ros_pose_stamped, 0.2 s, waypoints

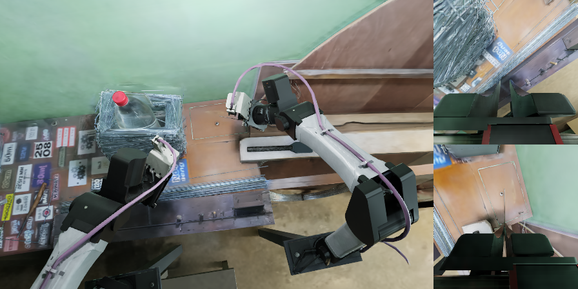R 437 -147 102, 39 57 -73, 91 -37 20, 1. L 265 143 158, 36 -35 -86, -70 -71 0, 23. Camera 149 -2 814, 30 -5 -95, -18 -98 0
right_pose: {position: {x: 0.4365, y: -0.1473, z: 0.1020}, orientation: {x: -0.750, y: -0.548, z: -0.348, w: 0.124}}
right_gripper: {position: 0.0010}
left_pose: {position: {x: 0.2645, y: 0.1429, z: 0.1577}, orientation: {x: 0.893, y: -0.368, z: 0.241, w: 0.099}}
left_gripper: {position: 0.0231}

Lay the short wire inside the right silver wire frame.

right_pose: {position: {x: 0.4726, y: -0.1081, z: 0.0643}, orientation: {x: -0.766, y: -0.538, z: -0.339, w: 0.101}}
right_gripper: {position: 0.0000}
left_pose: {position: {x: 0.2645, y: 0.1429, z: 0.1576}, orientation: {x: 0.893, y: -0.368, z: 0.240, w: 0.099}}
left_gripper: {position: 0.0237}
